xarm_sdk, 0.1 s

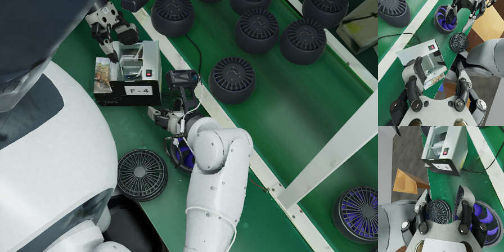R 289 82 158, -8 83 -56, 86 -23 -46, 66. L 288 243 216, 8 -70 -71, -80 -47 38, 73. Camera 92 -301 1025, 24 33 -92, 81 -58 0
right.set_servo_cartesian([288.6, 82.3, 158.0, -140.4, -43.8, 45.2])
right.set_gripper_position(463)
left.set_servo_cartesian([288.0, 243.0, 216.4, 151.7, -36.6, -41.7])
left.set_gripper_position(513)

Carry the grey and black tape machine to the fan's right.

right.set_servo_cartesian([296.6, 112.3, 167.8, -144.8, -46.8, 52.5])
right.set_gripper_position(491)
left.set_servo_cartesian([292.5, 270.4, 210.0, 157.1, -38.5, -48.1])
left.set_gripper_position(508)
